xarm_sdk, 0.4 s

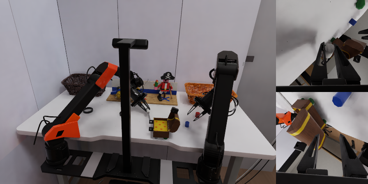R 182 -273 78, -31 67 -68, -40 -74 -54, 35. L 297 -51 33, -41 -71 -58, 17 -68 71, 15. Camera -556 -117 520, 90 13 -41, 14 -99 1
right.set_servo_cartesian([182.3, -272.9, 78.0, -141.5, 29.8, -7.0])
right.set_gripper_position(322)
left.set_servo_cartesian([297.2, -51.3, 32.5, 129.2, 23.5, -11.9])
left.set_gripper_position(134)

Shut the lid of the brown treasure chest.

right.set_servo_cartesian([166.1, -260.4, 85.8, -139.3, 43.1, -17.9])
right.set_gripper_position(317)
left.set_servo_cartesian([297.2, -51.3, 32.4, 129.3, 23.5, -11.9])
left.set_gripper_position(0)
